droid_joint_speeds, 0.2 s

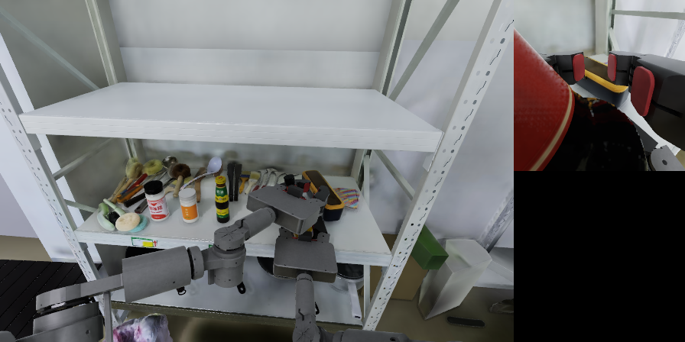R joints 141 -102 -30 32 -23 -71 -46, 858 -178 31, 99 -15 -3, -15 -99 -1, 40. L joints -136 -115 162 -39 40 24 -82, 841 -208 146, 77 -59 -25, -62 -78 -4, 42. Torso joints 436. Base. Camera 130 0 625, 87 0 -50, 0 -100 1

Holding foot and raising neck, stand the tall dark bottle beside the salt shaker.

[0.00, 0.00, 0.00, 0.00, 0.00, 0.00, 0.00, 0.56, 0.00, -0.01, 0.00, 0.00, 0.00, 0.00, -0.02, 0.56, 0.000, 0.000, 0.000, 0.00]
